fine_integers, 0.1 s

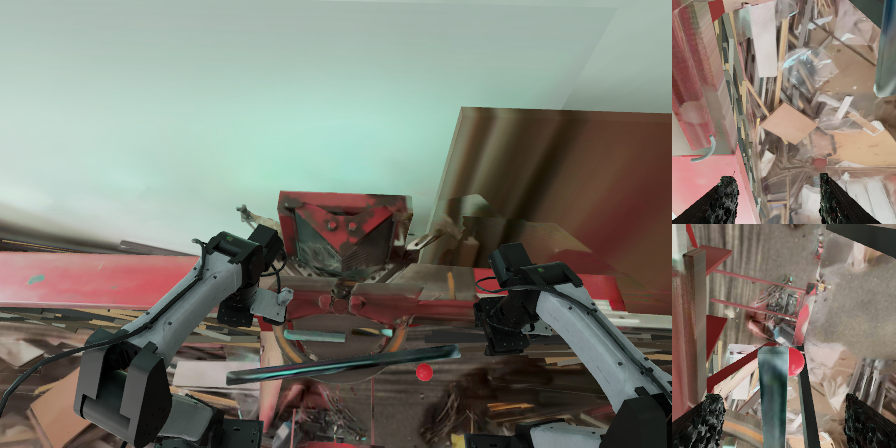R 206 -244 103, -3 10 -99, -98 -17 1, 60. L 221 276 122, -1 27 -96, -100 -1 1, 41. Camera -90 46 922, 57 3 -82, 6 -100 0
20582,-24404,10342,-23613,19814,1352,5991,22111,27561,12244,-20823,20729,2937,4140

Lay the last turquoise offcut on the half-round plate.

20574,-24397,10345,-23611,19820,1344,5986,22232,27674,12519,-20780,20673,2921,4244
